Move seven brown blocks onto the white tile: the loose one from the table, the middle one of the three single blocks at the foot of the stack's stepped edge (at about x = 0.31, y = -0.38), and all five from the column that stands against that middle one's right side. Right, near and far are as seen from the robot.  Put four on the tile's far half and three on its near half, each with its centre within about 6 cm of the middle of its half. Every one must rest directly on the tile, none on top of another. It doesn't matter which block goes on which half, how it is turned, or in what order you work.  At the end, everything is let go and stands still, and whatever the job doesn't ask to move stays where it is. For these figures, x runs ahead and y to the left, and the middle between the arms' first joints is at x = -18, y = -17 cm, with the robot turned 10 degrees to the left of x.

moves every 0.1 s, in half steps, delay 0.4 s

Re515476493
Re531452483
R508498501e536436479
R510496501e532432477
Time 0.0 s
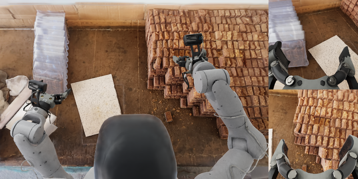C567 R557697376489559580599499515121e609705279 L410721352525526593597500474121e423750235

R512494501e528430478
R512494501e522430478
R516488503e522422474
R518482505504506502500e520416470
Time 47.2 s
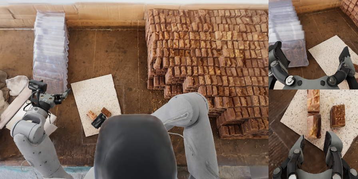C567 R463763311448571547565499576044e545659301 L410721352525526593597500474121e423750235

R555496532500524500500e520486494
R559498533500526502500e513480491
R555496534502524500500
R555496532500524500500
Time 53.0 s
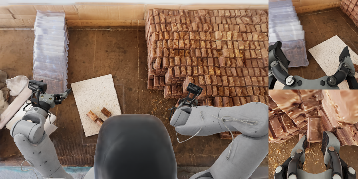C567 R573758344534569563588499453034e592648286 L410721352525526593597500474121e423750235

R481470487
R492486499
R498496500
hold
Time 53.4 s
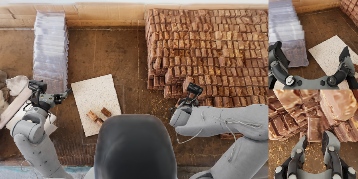C567 R571753342535570563588499453034e592645284 L410721352525526593597500474121e423750235

hold
R474500502500492500490
R450500502500484500490
R430504502500478500490
R424508500500478500490
R422508500500478500490
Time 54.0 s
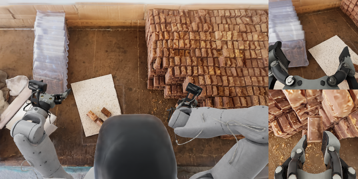C567 R568750341533569564589499454034e590643283 L410721352525526593597500474121e423750235

R422508500500476500490
R422506500500476500490
R422508500498478500490
R450506502498486500490
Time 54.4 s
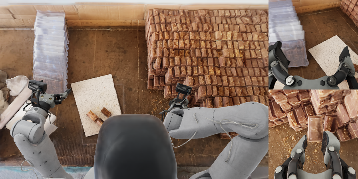C567 R554751341524569568595499468034e585644287 L410721352525526593597500474121e423750235

R450504502500484500490
R438506503500480500490
R424506502500478500490
R452504502500486498490
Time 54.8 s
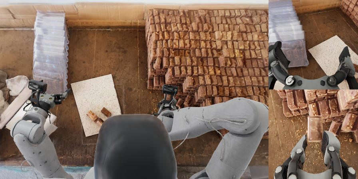C567 R540752342514569571598499482034e579645291 L410721352525526593597500474121e423750235

R450506502500484500490
R436506505500480500490
R422506504500476500490
R450504502500486500490
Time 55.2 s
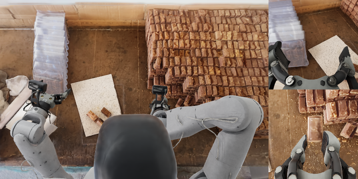C567 R529752342505569572600499494034e573646293 L410721352525526593597500474121e423750235

R452506504498486500490
R436506507498478500490
R423504510500474500490
R452504506500486500490
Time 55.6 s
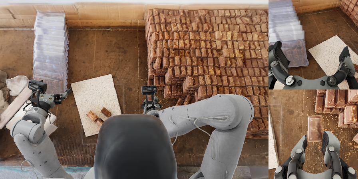C567 R518753343496569572600499506034e568646295 L410721352525526593597500474121e423750235

R452504506500484500490
R436506507500478500490
R427504512500476500490
R427506512500474500490
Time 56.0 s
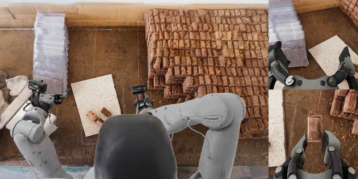C567 R505754344486569571598499520034e562647296 L410721352525526593597500474121e423750235

R425504514500472502490
R433506513500476500490
R437506517502476500490
R431508516500472500490
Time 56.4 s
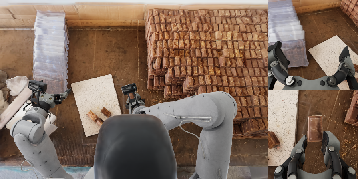C567 R492755346474570567593499537034e556648297 L410721352525526593597500474121e423750235

R439508515500476498490
R437506517502476498490e479522508
R431506516500474500490e481528512
R435506515498478502490
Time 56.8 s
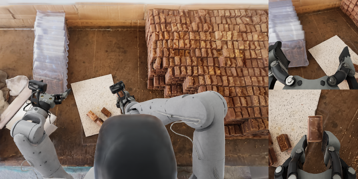C567 R478756349461569561584500554034e550650297 L410721352525526593597500474121e423750235

R435504515500476502490
R431506516500474500490
R439508517500476498490
R437508515502476500490e483544513
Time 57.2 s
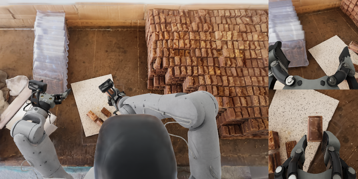C567 R465756352452569553573499568034e544653298 L410721352525526593597500474121e423750235

R433508517502474500490e485554515
R435506513498478502490
R441518515498482502490
R447532510500482500490
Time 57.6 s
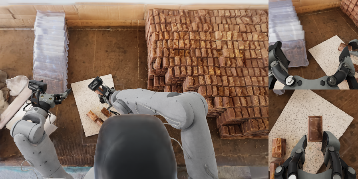C567 R452757355443570544559497581034e538659299 L410721352525526593597500474121e423750235

R459536509500486498490e481570508
R472524506500492500490e497554508
R482522503
R492526505
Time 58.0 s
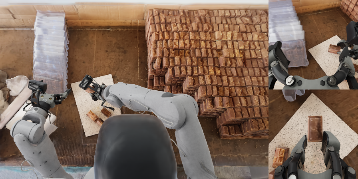C567 R440760357436569534546499589034e534668301 L410721352525526593597500474121e423750235

R492528501498498498490
R494524500e504536504
R496520500e510534505
R496516500
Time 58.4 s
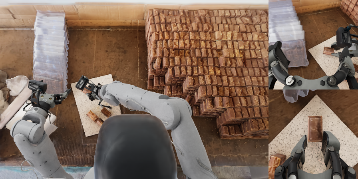C567 R436764358435569532543499590034e532677302 L410721352525526593597500474121e423750235

R498516504
R496516502500498500490
R496516498
R500510500e506518502
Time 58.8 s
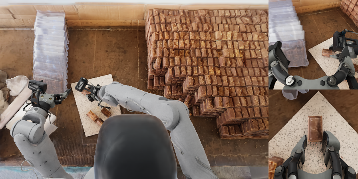C567 R435768358435570531542499591034e532682302 L410721352525526593597500474121e423750235

R500504500e510514503
hold
hold
R502502502
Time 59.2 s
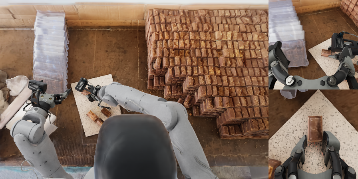C567 R434771358435570530541498591034e531685302 L410721352525526593597500474121e423750235

hold
hold
hold
hold
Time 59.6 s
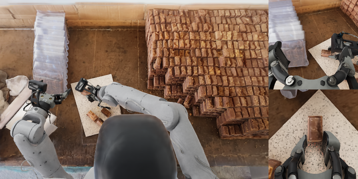C567 R434771359435570530542499591034e532687302 L410721352525526593597500474121e423750235

hold
R500500500500500500514
R500500500500500500511
R500500500500500500508
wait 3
R510478495
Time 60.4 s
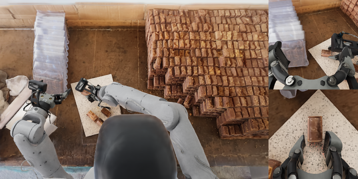C567 R434771359435570530542499591043e533686303 L410721352525526593597500474121e423750235

R517456493
R541434489500508502500
R563428483502516502500
R575452480502522502500e583446509
R573478482500528500500e573472506
R559496481498522500500
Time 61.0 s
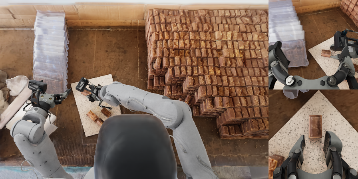C567 R437766357436570531543499590043e537682303 L410721352525526593597500474121e423750235

R555496480500522502500
R565496483500528502500
R557498481498522502500
R557496483500522502500
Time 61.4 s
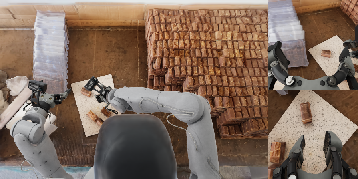C567 R452759354443570544559498581043e551672305 L410721352525526593597500474121e423750235

R567496483500526500500
R557498481498522500500
R555496484500524502500
R563498481500528502500
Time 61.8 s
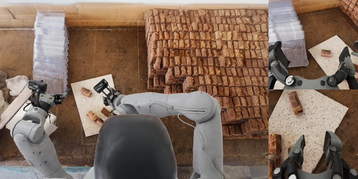C567 R464758352451569554573498568043e560672305 L410721352525526593597500474121e423750235

R556502477498522502500
R557502479498522502500e530500494
R565500481500526502500e530502494
R557500483500522498500
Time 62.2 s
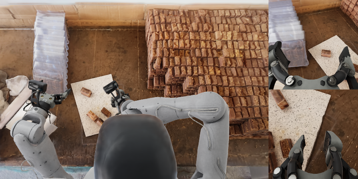C567 R477758349463568563585497553043e568673305 L410721352525526593597500474121e423750235

R559500483498522500500
R565500483500526502500
R563500485502524500500e505470494
R563498487502522498500e507474493
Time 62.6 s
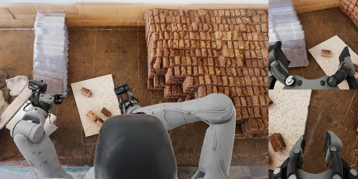C567 R488758346472568568592498540043e574674304 L410721352525526593597500474121e423750235

R567496487502522500500
R567498487500524500500
R569502484498524500500e519486490
R569500486500524500500e513474491
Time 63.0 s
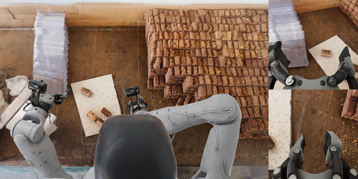C567 R501758344485568572597499522043e577673302 L410721352525526593597500474121e423750235

R573496490502524498500
R573496490502524500500
R575498488500524500500e513468487
R577498488500526500500e505454486
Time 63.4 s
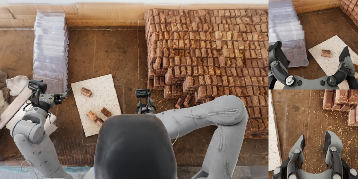C567 R516758341499568574600499503043e582670300 L410721352525526593597500474121e423750235

R548492496504514498500
R548496496502514500500
R564498493500520500500e503464486
R577498490500524500500e499454484
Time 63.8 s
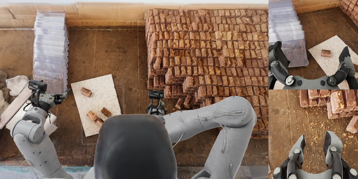C567 R531758339512568573599499485043e586666298 L410721352525526593597500474121e423750235

R548494496502512498500
R550496494502514498500
R566496493502522500500e509476485
R573498490500524500500e509472483
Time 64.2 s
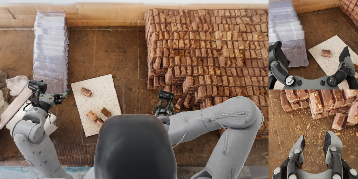C567 R541758337520568571597499474043e587662296 L410721352525526593597500474121e423750235

R550496494500514498500
R540502499500508500500
R538506503500506500500
R539506505500508500500e505490492
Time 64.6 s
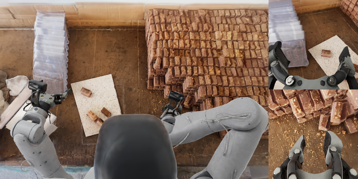C567 R554757336530567568592499460043e588657293 L410721352525526593597500474121e423750235

R531504506502506500500e498488494
R525500506
R520502502500504500500
R518502503
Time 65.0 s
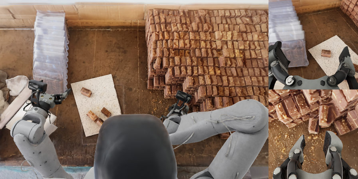C567 R561758336533568566590499456043e591655291 L410721352525526593597500474121e423750235

R516502505
R516502505500504500500
R518500503
R512500501
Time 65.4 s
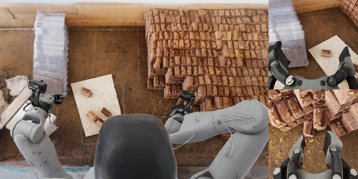C567 R565759337535567566589499454043e592654290 L410721352525526593597500474121e423750235

R506498502e492494503
Re490494503
hold
hold
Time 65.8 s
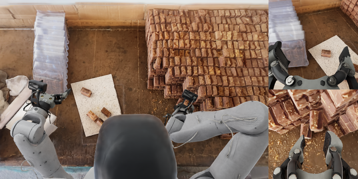C567 R567759337536567565588499453043e592654289 L410721352525526593597500474121e423750235

hold
R509510511502504500500
R516522525502506498500
R518526525500506498500
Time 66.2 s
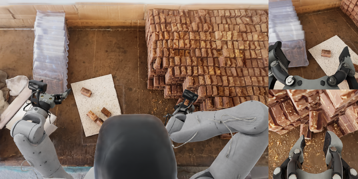C567 R568759337536567565588499453043e592654290 L410721352525526593597500474121e423750235

R514524521
R509520517
R509520513
R504512506500502500475
R502506500500502500475
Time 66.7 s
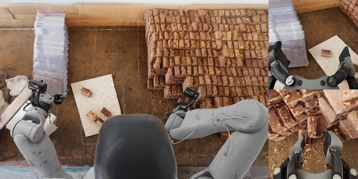C567 R571763342538566564586499449043e591656291 L410721352525526593597500474121e423750235

R498502500500500500483
R498500500500500500488
R498500500500500500488
R498500500500500500488
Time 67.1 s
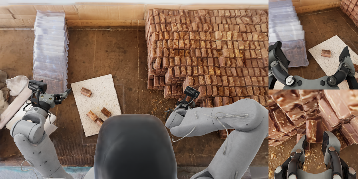C567 R572765344539566564586499449033e591658292 L410721352525526593597500474121e423750235

R498488496
R497474490
R486460479
R478456472
R480472482
R492488495
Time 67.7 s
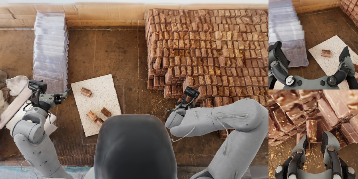C567 R572764343539567563586499448031e591657292 L410721352525526593597500474121e423750235

R500496500
hold
hold
R476496500500490500490
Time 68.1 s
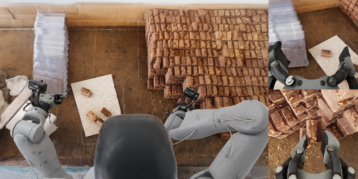C567 R569758339539567564586499448031e591653290 L410721352525526593597500474121e423750235

R450496500500482500490
R430498500500478500490
R424500498498476500490
R422500498498474500490
R422498498500474500490
R421500496500474500490
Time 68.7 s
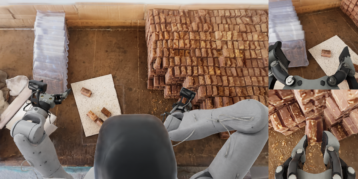C567 R561757339533566567590499456031e588653291 L410721352525526593597500474121e423750235

R421500496498474500490
R450502496498484500490
R450500500500484500490
R436500501500480500490
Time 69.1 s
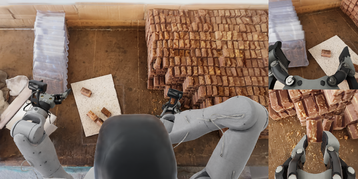C567 R546756340521566572596499473031e582653294 L410721352525526593597500474121e423750235

R422498500500476500490
R450500500500484500490
R450500504500484500490
R436500507500478500490
